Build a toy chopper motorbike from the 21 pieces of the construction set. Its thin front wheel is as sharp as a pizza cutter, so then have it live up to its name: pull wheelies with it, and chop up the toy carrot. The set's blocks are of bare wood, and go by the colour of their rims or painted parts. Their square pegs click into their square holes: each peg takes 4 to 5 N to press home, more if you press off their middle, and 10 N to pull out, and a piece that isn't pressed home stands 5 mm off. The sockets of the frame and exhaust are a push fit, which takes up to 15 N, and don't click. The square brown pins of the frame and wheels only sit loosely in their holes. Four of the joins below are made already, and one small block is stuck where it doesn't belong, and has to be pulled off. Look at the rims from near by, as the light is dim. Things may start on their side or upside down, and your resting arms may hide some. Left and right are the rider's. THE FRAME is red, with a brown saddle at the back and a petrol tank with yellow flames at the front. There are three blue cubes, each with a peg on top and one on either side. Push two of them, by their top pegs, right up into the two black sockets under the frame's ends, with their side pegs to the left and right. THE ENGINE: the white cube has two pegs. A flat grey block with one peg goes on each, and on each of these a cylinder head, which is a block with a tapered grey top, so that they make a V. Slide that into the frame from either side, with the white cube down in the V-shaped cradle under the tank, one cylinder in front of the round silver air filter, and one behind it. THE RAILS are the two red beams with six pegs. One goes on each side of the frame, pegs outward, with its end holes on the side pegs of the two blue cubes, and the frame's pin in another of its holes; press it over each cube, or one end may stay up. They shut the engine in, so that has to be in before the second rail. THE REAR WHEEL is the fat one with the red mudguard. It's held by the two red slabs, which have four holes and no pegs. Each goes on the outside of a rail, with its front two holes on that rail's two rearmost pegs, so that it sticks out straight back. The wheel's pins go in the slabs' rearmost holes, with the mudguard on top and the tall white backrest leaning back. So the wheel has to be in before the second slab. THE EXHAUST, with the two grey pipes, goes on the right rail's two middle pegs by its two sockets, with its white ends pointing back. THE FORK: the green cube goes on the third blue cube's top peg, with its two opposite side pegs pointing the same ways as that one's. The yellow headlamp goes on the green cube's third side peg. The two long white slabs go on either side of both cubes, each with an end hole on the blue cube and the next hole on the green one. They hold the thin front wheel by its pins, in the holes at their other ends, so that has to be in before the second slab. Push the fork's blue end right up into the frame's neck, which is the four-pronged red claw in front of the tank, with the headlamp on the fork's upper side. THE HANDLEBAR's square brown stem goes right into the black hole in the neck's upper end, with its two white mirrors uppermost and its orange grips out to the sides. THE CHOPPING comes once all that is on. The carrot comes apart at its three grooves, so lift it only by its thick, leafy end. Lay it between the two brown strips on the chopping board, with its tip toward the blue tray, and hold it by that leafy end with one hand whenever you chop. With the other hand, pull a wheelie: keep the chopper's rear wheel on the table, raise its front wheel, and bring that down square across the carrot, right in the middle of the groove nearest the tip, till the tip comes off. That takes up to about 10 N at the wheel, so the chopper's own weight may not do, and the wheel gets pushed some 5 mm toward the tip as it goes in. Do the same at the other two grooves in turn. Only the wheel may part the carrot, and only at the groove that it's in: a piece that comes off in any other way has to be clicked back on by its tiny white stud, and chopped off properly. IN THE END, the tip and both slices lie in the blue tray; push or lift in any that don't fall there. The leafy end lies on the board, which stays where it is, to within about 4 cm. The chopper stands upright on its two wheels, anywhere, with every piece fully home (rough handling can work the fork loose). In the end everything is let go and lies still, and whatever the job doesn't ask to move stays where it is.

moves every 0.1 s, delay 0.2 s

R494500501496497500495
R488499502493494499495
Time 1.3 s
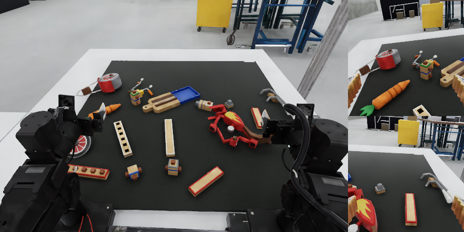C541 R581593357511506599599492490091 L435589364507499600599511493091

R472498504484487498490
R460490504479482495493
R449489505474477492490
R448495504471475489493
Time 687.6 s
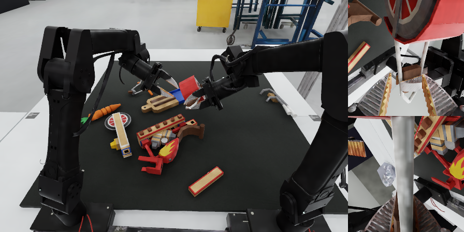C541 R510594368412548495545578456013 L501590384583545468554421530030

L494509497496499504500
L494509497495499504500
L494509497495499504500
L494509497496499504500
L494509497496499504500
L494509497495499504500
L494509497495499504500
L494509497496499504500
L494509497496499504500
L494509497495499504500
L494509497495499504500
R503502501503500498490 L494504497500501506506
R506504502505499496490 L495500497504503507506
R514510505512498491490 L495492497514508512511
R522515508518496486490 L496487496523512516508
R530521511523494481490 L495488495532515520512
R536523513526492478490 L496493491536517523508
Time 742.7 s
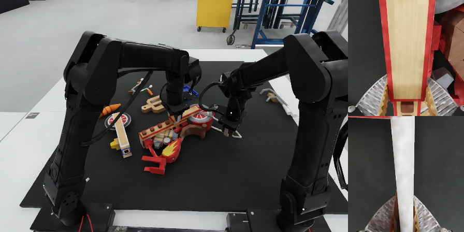C541 R552637377500600507563494578016 L500621381495600509552510415031

R501500498 L500502498
R501500496 L500502498
R501500496 L499502498
R501494496 L499501498
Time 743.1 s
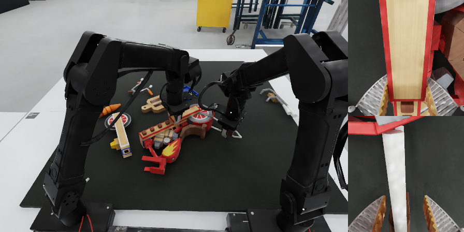C541 R552637379500600510563493578035 L500621381496600509552510415031

R501487496 L499501498
R501472496 L500502498
R502459493 L499501498
R503452489497500499500 L499502498
R504453485495500499500 L499501498
R505471482493500498500 L499502498
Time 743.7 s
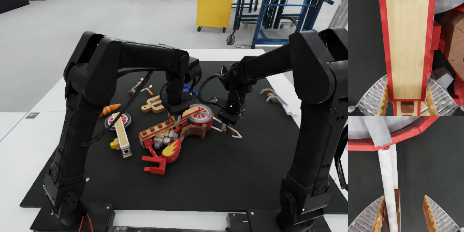C541 R551626382499599514563490577035 L500621381496600508552510415031

R505487480492500498500 L499502498
R505498480492500498500 L499501498
R505500483493500498500 L499502498
R504500485494500499500 L499502498
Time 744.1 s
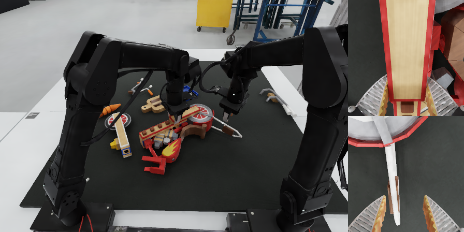C541 R551619381499599513563490577035 L500621381496600508552510415031

R504499487495500499500 L499502498
R503499487495500499500 L499501498
R504499488495500499500 L499502498
R504499488495500499500 L499502498
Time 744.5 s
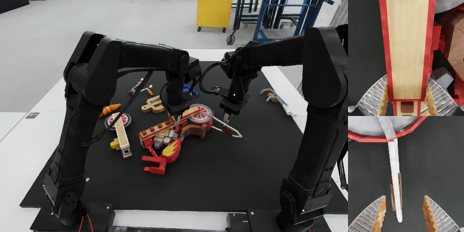C541 R552619381499599512563491577035 L500621381496600508552510415031

R504499488495500499500 L499502498
R504499488495500498500 L499502498
R504499488496500498500 L499502498
R503499491497500499500 L499501498
R502499492 L499502498
R502499492 L499502498
R502499492 L499501498
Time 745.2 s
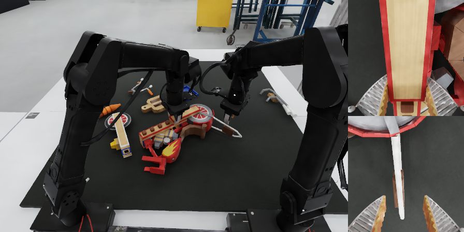C541 R552619380500599510563492578035 L500621381496600508552510415031

R502499492 L499501498
R502499492 L499501499
R502499493 L499501499
R502500494 L499501498
R502501495 L499501498
R501502496 L499501499
R501502497 L499501498
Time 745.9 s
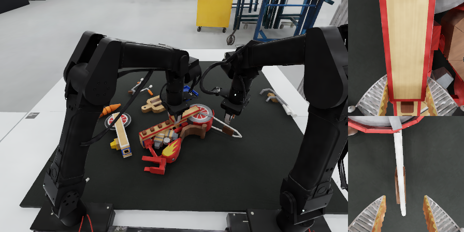C541 R552619379500600510563493578035 L500621381496600508552509415031

R501502497 L499501498
R501502497 L499502498
R501502497 L499502498
R501502497 L499503498
R501502497 L499503498
R501501497 L499503498
R501502497 L499503498
R501502497 L499509499
R501502498 L499512499
R501502498 L499515499
R501502498 L500518499
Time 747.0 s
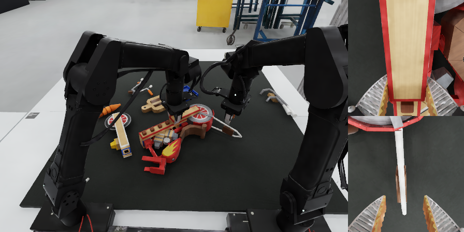C541 R552619378500600509563493578035 L500621381496600509552510415031

R501502498 L500521499
R501502498 L500524499
R501502498 L501526499
R501502498 L501528499
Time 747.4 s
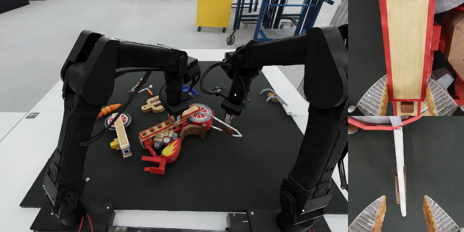C541 R552619378500600509563493578035 L499621381497599510553510415031

L501530499498500502490
L501532498497500502490
L501534497497500503490
L500536497496500503490
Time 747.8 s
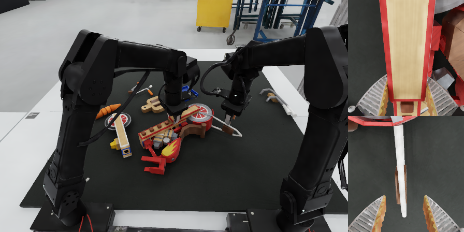C541 R552619378500600509563493578035 L499621381498599510553510416031

L500536497496500503490
L501537497496500503490
L500538497496500504490
L500539497496500504490
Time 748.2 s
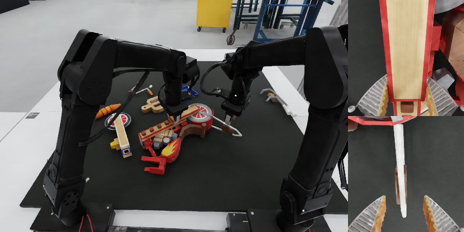C541 R552619378500600509563493578035 L499621381498599511553510416031

L500500500500500500490
hold
L501500500
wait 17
R503499508500502502500 L501500501500500500521
R506499515501505503500 L501500501500500500521
R516499535502511508506 L501497501500500500519
R522500553504515512506 L500494501
R532504565505518516506 L500485500
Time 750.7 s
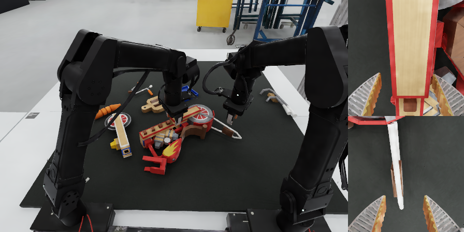C541 R556618380499600510567493574038 L499621381498599511553510416050

R537508566506519518500 L499476500500499499500
R541508566508519519505 L495471497498493495500
R544506567510519519500 L489468493497487492500
R548506563512518518505 L482470489494477485500
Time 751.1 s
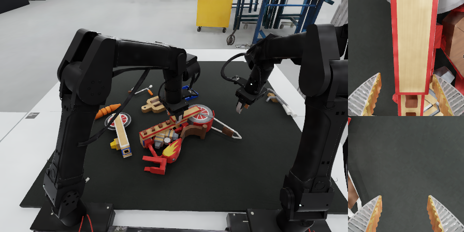C541 R572619397490598515582500557045 L500618381499599512553510416051

R552507559513517517500 L479473486493469479500
R557508552513516516500 L478481481490464475500
R561508549514515515500 L483487484490462471500
R564509543515514515500 L489488487490461469510
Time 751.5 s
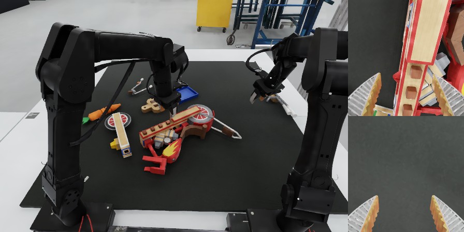C541 R593620412481594527592507538049 L491611379510599507573498432051

R566509538515514514500 L491486489490461467510
R564509532515512513500 L492484491490462466505
R562509528515511511500 L492482492490463465500
R546508523513508509500 L493482492490466465500
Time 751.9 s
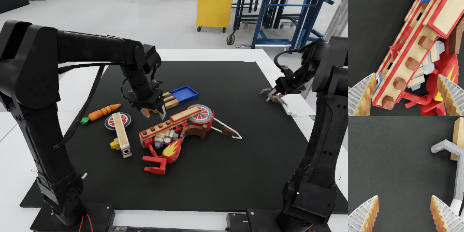C541 R617621419478588541597514521049 L482610373532595505590471467060

R532507520511505507500 L494481493491468465500
R513506519509501506500 L499482495493476471500
R503505519507499504500 L503483498495483476500
R498506518506498503500 L508485501498491483500
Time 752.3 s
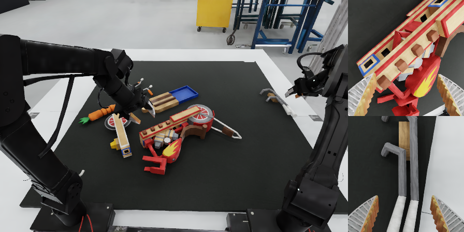C541 R631622420478584549598517513049 L476608370552585510585448500060

R498507517505499503500 L508489501499495488500
R498508516505499503500 L507490501500498492500
R499508516505499503500 L506491501501499493500
R499508516505499503500 L505492501502500494500
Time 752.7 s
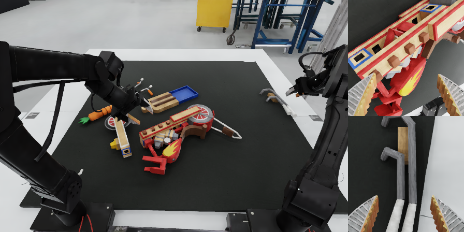C541 R631622421478583551597518513049 L476606370561578513577438512060

R499508515505499502500 L504493501502500495500
R499509515505499502500 L504493500502500495500
R499509515505499502500 L504493500501500495500
R498509514504499502500 L504493500501500495500
